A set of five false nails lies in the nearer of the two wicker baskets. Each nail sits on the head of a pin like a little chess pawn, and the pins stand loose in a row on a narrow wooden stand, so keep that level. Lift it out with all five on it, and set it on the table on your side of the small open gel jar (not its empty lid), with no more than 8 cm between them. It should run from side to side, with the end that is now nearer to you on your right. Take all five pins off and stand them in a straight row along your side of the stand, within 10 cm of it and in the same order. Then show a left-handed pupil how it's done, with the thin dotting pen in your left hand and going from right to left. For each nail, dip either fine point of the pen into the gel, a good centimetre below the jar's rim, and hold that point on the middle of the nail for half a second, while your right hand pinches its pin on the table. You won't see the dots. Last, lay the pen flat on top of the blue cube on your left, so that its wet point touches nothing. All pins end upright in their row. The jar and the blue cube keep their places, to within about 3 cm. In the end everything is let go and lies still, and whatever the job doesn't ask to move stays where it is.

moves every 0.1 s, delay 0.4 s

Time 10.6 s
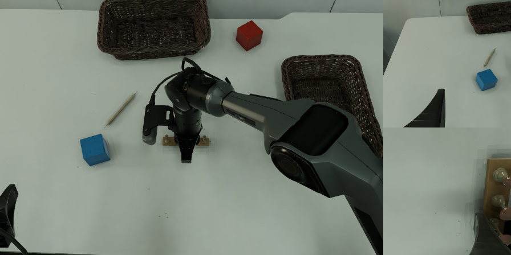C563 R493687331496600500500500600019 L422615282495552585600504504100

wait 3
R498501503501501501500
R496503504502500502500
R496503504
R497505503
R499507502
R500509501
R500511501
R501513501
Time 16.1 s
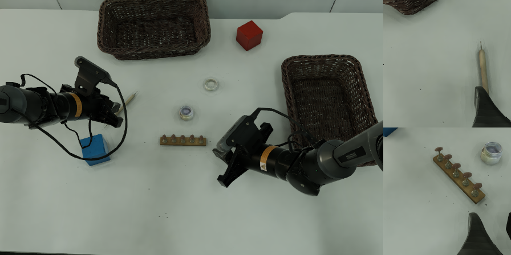C563 R512676325440564548562500578031 L448679353533579551584500445029

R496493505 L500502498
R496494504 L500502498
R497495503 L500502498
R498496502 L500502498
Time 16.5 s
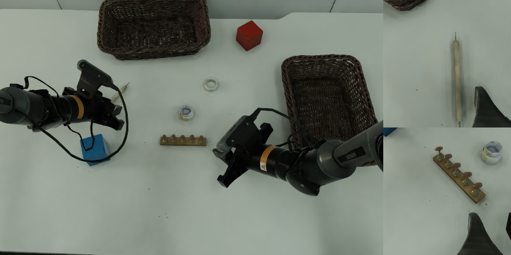C563 R512676325440564548562500578031 L448680353534579551583500445029

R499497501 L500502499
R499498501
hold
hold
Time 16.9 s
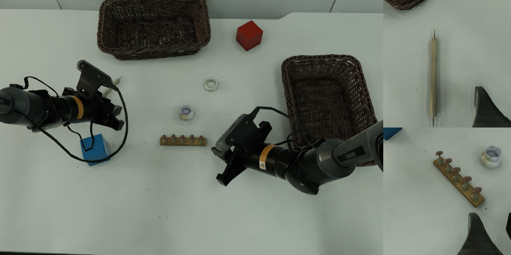C563 R511675325439563548562499578031 L448680353534579550584499445029

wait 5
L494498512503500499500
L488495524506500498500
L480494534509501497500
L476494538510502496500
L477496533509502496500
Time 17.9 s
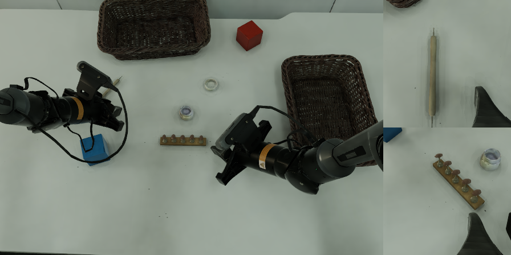C563 R511674326439563549562499578031 L448680353534579550584498445029

L481497528507502496500
L490500514504503498500
L498502502501503500500
L502502497
